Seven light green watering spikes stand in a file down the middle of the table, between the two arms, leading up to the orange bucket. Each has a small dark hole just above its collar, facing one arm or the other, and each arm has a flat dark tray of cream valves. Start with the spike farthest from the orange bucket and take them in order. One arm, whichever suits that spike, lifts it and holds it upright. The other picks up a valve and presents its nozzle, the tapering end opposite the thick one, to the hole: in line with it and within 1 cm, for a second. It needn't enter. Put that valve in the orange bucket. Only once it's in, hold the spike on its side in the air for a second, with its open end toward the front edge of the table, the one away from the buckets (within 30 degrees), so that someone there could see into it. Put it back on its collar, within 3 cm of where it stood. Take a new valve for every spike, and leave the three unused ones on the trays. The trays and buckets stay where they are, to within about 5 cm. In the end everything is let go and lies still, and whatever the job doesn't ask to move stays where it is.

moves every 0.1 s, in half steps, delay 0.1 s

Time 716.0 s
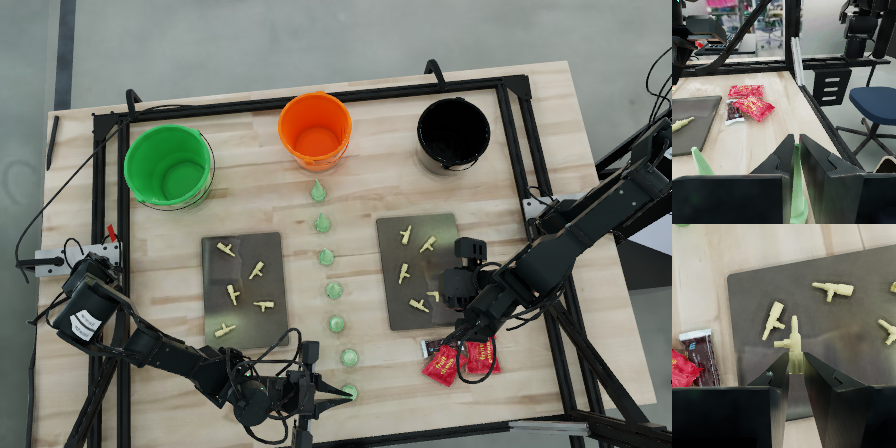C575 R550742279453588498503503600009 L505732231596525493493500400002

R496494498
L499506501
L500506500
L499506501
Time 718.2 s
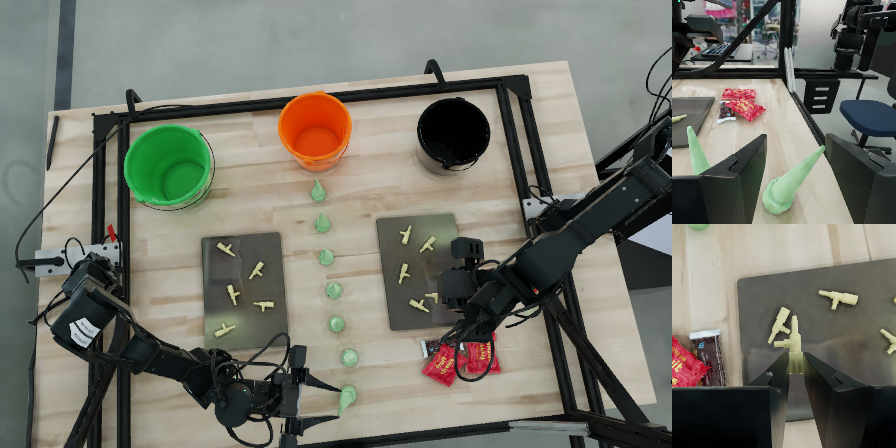C575 R549741278453588497500504600009 L500733229598518490491494401040

L488538514508498509500
L490540512507498510500
L493520504
L499492496496500496500
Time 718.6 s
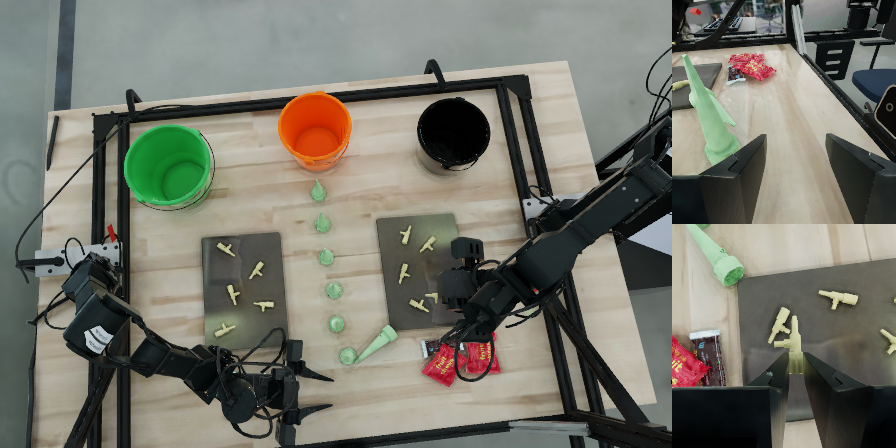C575 R549741278453588497500504600009 L497745232596529493492501400040

L497500500
L497502500
L497500500
hold
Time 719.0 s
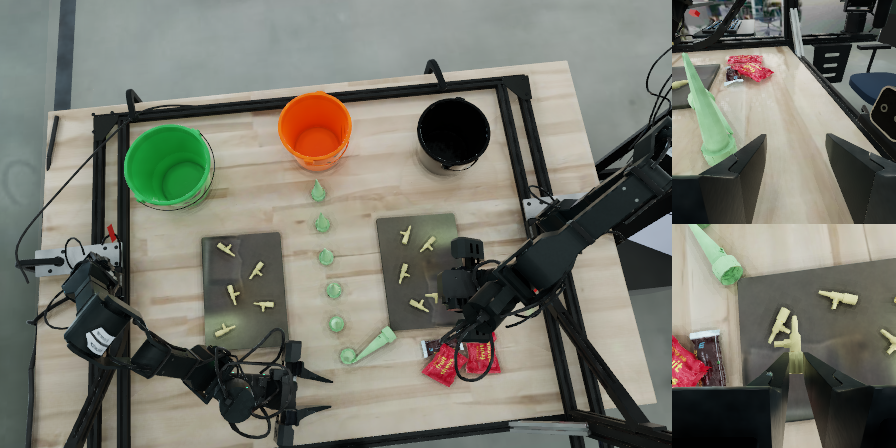C575 R549741278453588497500504600009 L496747232596529493492501400040

L500496500
L501494499
L501496499
L503494500
L501496499
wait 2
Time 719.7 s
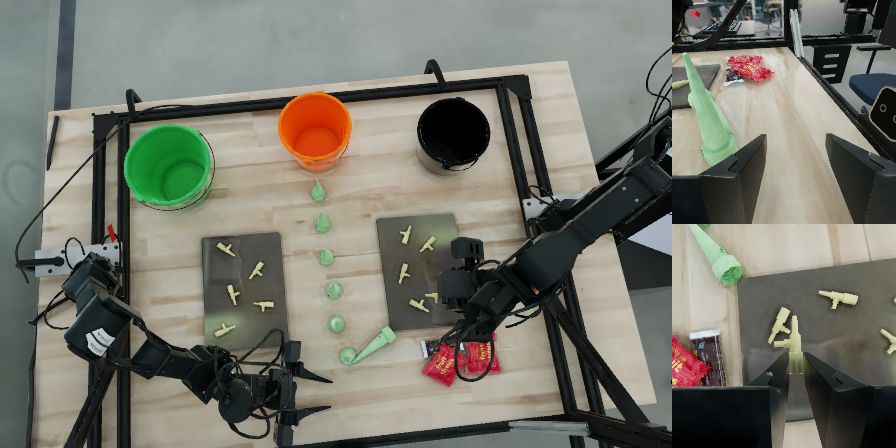C575 R549741278453588497500504600009 L496746232596528493492501400040

hold
R504508504 L497500500
R507516507501500501493 L494496500
R510522510503500503493 L494498500
R508522512 L494498500
R508522512503500503493 L494498500
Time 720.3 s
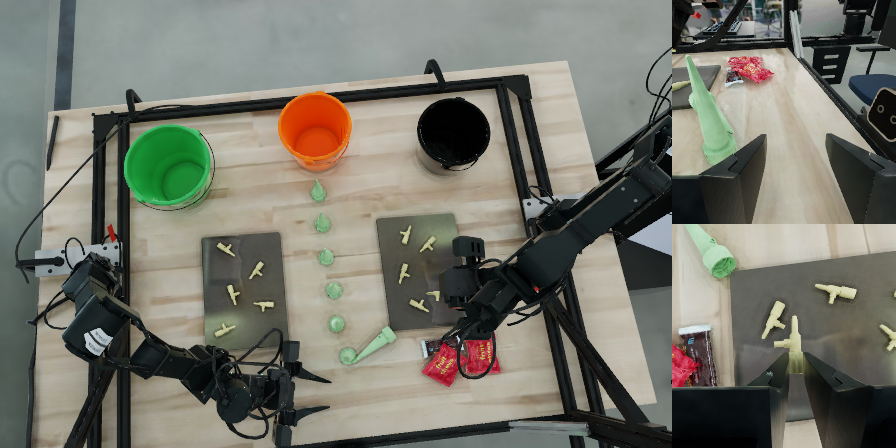C575 R551745280452588498500503600009 L495746232596528493492501400040

R508520512 L493498501
R510520510503498503493 L493500501
R508522512 L493498501
R508524512 L494498500
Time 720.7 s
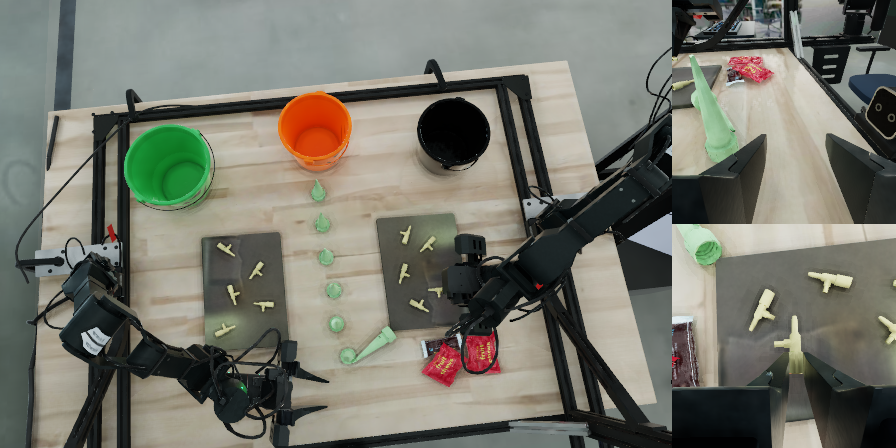C575 R552749282450587499499501600009 L494745232596528493492501400040

R507522510501500501493 L494498500
R507522507 L494498500
R505524506 L494498500
R505520506 L493498501
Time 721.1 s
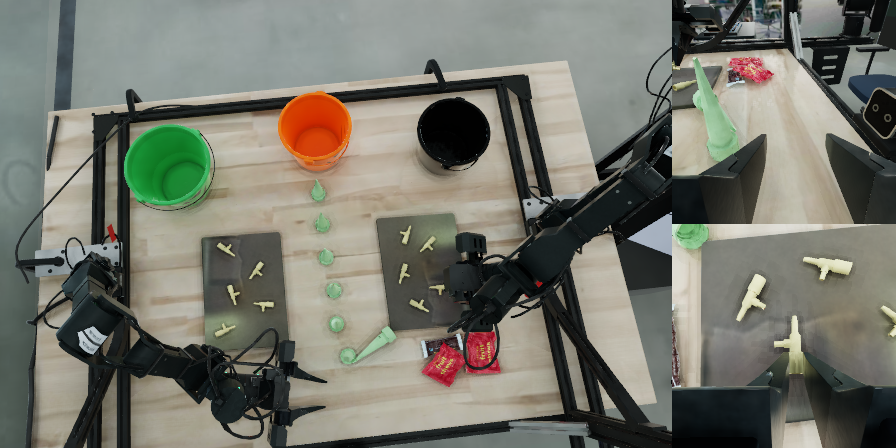C575 R554753284450586499499501600009 L493745232596528493492501400040

R504516504 L494498500
R503510503 L494498500
R503506500 L494498500
R501504501 L493498501
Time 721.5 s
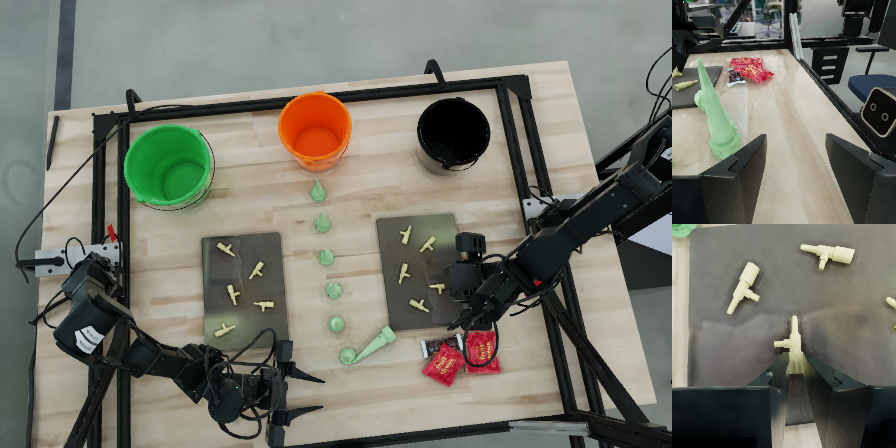C575 R554755285450586499499501600009 L492744232596528493492501400040

L493498501
R501502501500500500523 L493498501
R501502501500500500523 L494498500
R500502500500500500518 L494498500
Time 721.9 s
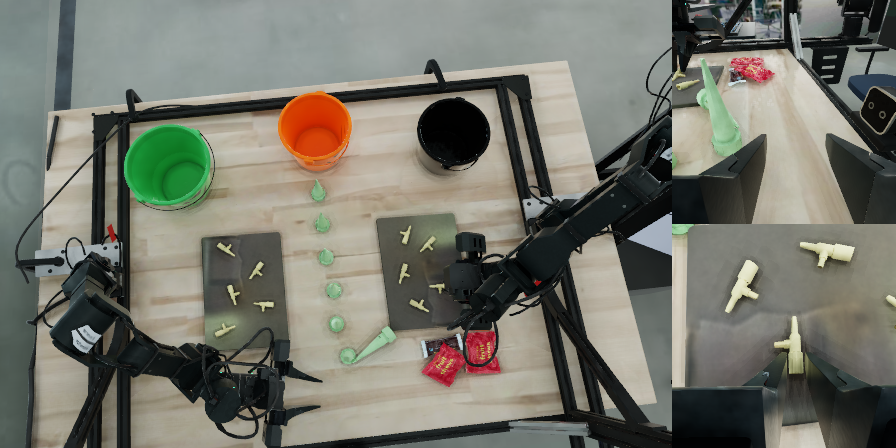C575 R554756285450586499499501600028 L491744232596528493492501400040

L494498503
R506490500 L493498501
R513480499 L494498500
R513474496 L494498500
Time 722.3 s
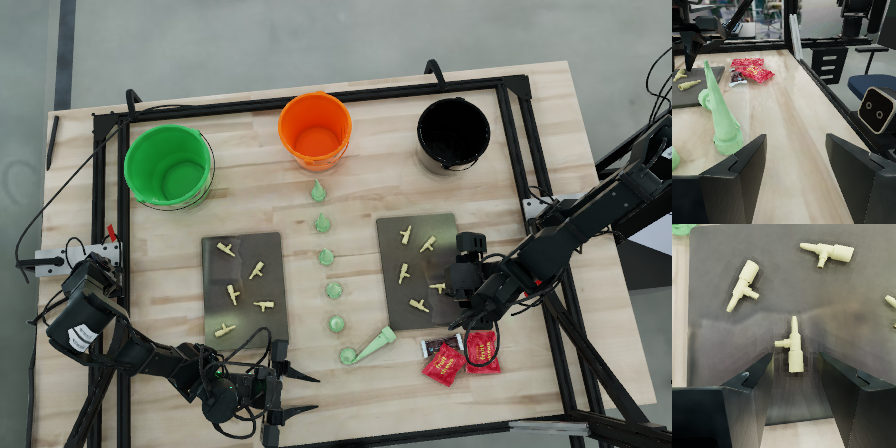C575 R555754285450587499499500600030 L490743232596528493492501400040

R510474496 L493498501
R499478490504496499500 L493498501
R488484484507492496500 L496500501
R479490481512490492500 L496498501
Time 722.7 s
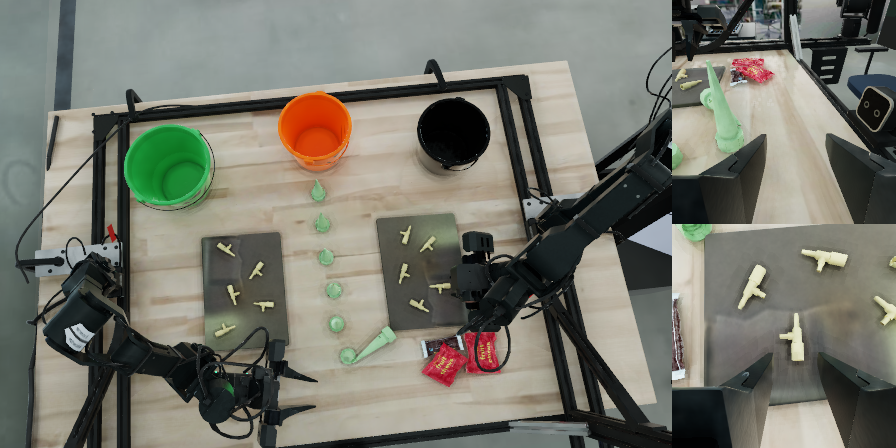C575 R555750283451587500497499600030 L489743232596528493492501400040

R478494482514488492500 L494498500
R479498484514488492500 L493498501
R478498482512488492500 L493498501
R477498481512490492500 L493498501
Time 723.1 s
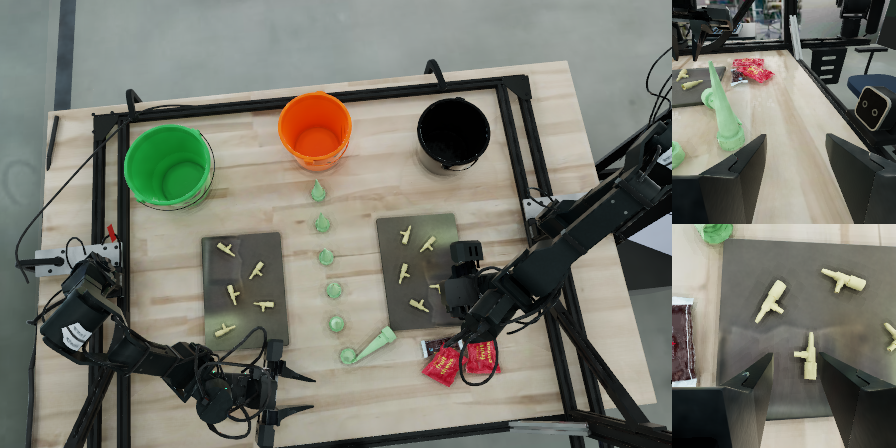C575 R551749279456590504488490599030 L488742232596528493492501400040

R478498482510490493500 L494498500
R478498482510490493500 L494498500
R478500482512490492500 L493496501
R478500482512490492500 L493498501
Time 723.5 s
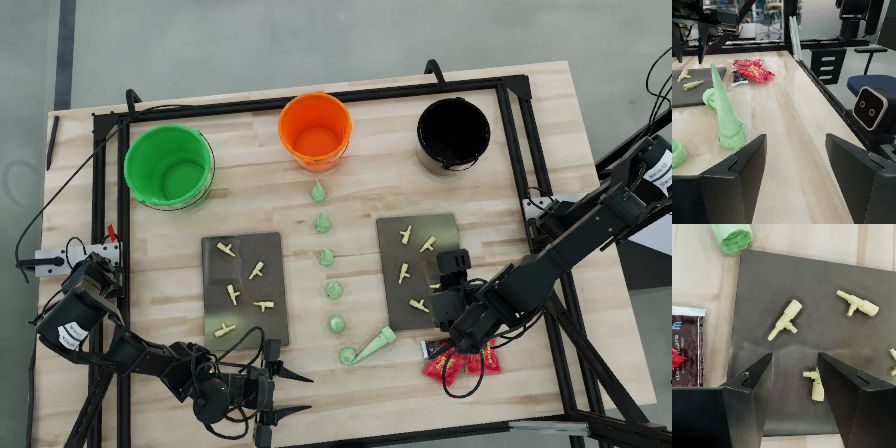C575 R547749276460591508480483597030 L486742232596528493492501400040

R478498482510492493500 L494500503
R478498482509490492500 L496500501
R478498482509490492500 L494498500
R476498484510490490500 L493496501
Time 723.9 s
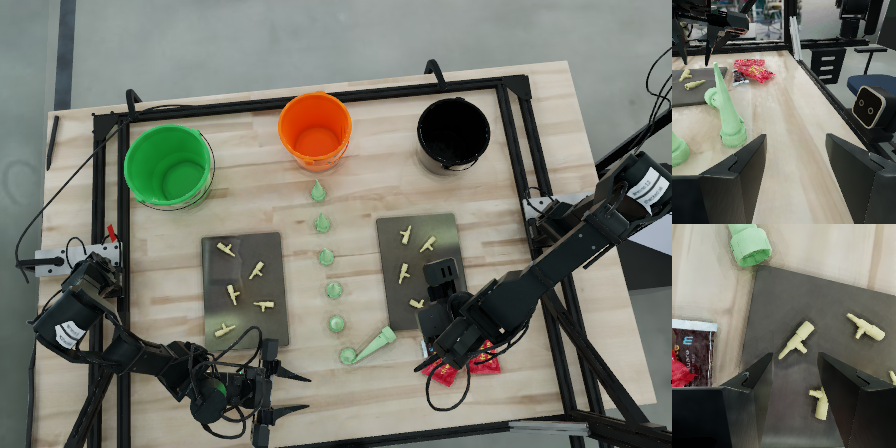C575 R543748272465593511472478594030 L486741233596528493492501400040

R478498482509490492500 L492498500
R477498481510490493500 L493500501
R478500482509490492500 L494500500
R478498482510490490500 L494498503
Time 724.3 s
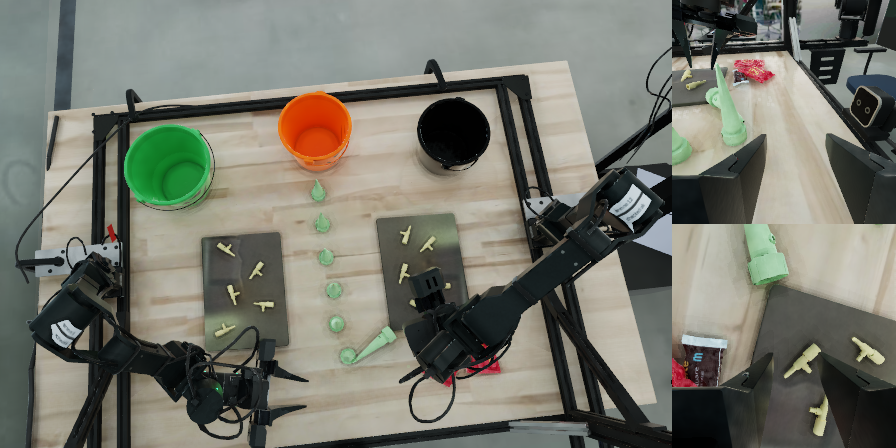C575 R538748269469594515465474590030 L484741233596528493492501400040

R477498481510490490500 L494498503
R477498481509490492500 L493500501
R478498482509488492500 L494498500
R478498482507488490500 L494498500
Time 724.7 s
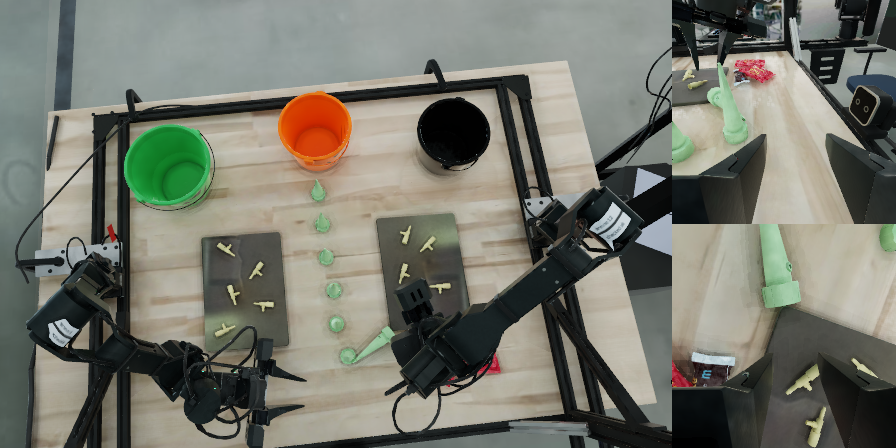C575 R534748265474595519457471585030 L483740233596528493492501400040

R478498482507490490500 L494496503
R478498482507490490500 L493498501
R478498482509490492500 L493498501
R476498484507490490500 L494500500
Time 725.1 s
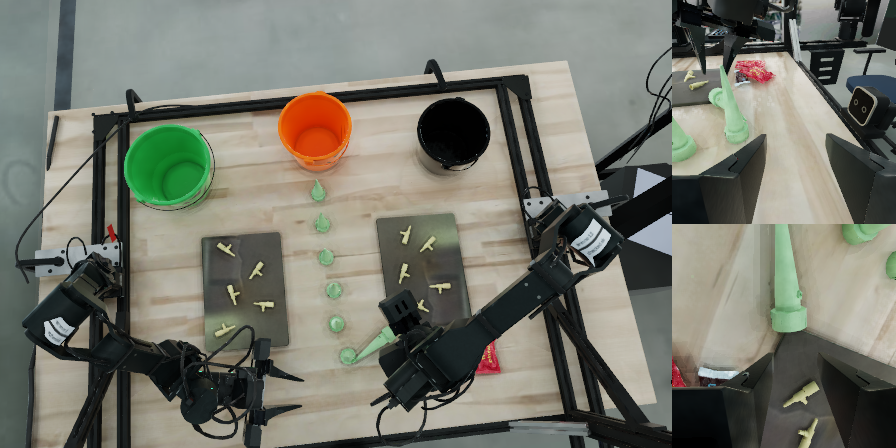C575 R530747262479595522448470580030 L482740233596528493492501400040

R479500484507490490500 L496500501
R488500490506494495500 L497500500
R488500490506494495500 L496498501
R485500487504494493500 L496498501
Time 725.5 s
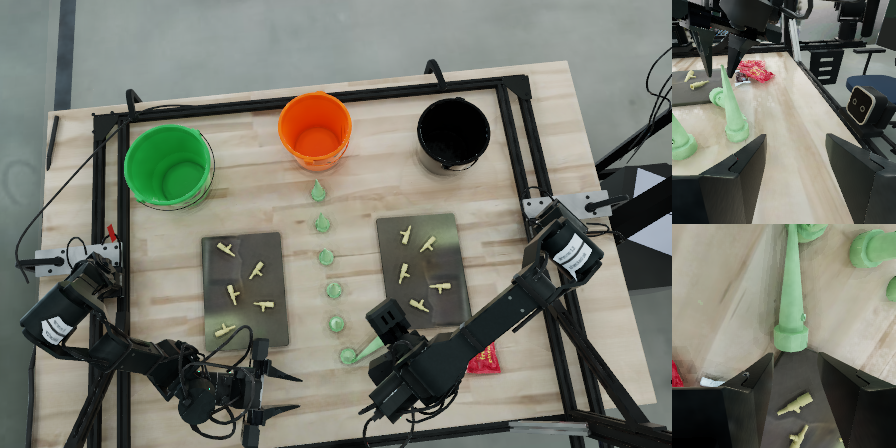C575 R526747259482595525443469576030 L482739233596528493492501400040

R485498490504494493500 L494498500
R486498491503494494500 L496500501
R488500490503494494500 L496500501
R488500490503494494500
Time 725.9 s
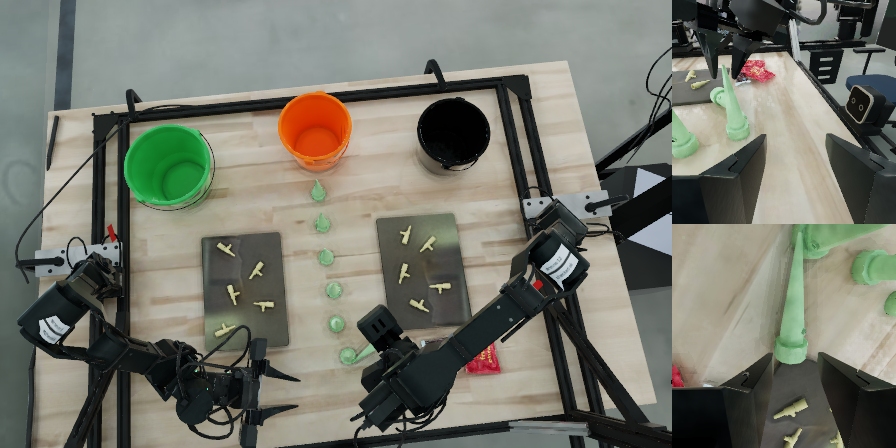C575 R524747257485595527438470573030 L481739233596528493492501400040

R490500493503496494500 L497498500
R490500493504496496500
R492500494504496496500 L499500501
R492500494 L497500500
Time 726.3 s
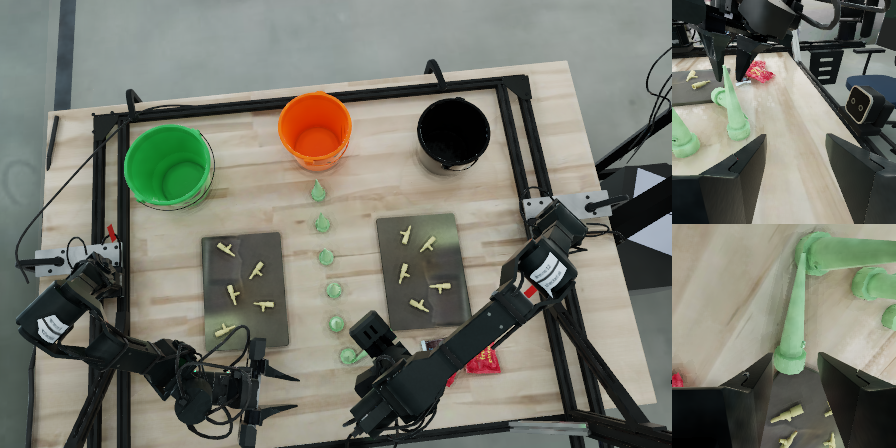C575 R522747255487595529435470570030 L481739233596528493492501400040

R492500494502498496500
R493502493502496496500 L497500500
R493500496 L499498501
R493500496503496497500 L497498500
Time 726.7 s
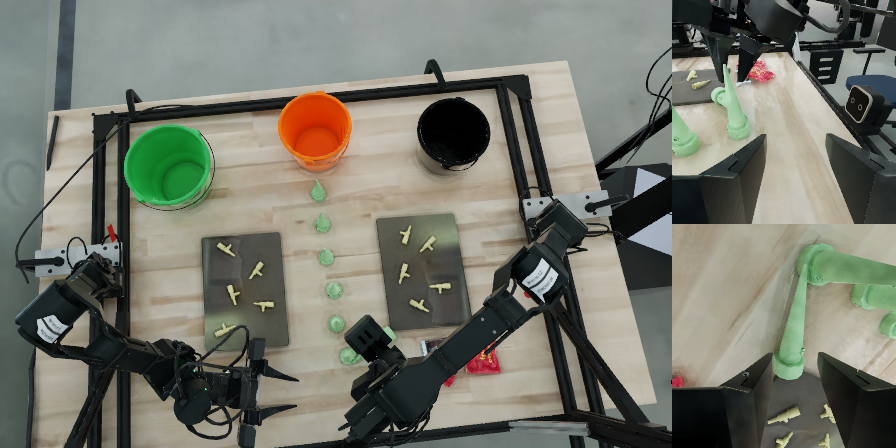C575 R520747254489595529433471568030 L480739233596528493492501400040

R492500494 L497498500
R493500493502496496500
R493500493
R493500496502496496500 L497498500
